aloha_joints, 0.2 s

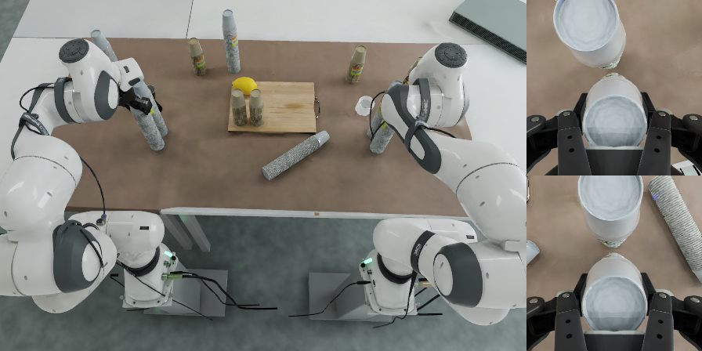R joints -1 -41 3 -151 1 125 1, 401 -390 227, 27 0 -96, 1 -100 1, 52. L joints -2 -42 2 -151 -4 124 19, 395 415 226, 25 -6 -97, -25 -97 -1, 52. Camera -272 -6 1130, 44 2 -90, 3 -100 -1
[-0.041, -0.733, 0.029, -2.628, -0.073, 2.160, 0.329, 0.60, -0.018, -0.722, 0.046, -2.631, 0.022, 2.189, 0.023, 0.59]

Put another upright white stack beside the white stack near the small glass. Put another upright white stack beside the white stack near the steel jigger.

[-0.042, -0.738, 0.034, -2.630, -0.077, 2.153, 0.333, 0.72, -0.018, -0.722, 0.046, -2.631, 0.022, 2.188, 0.023, 0.73]
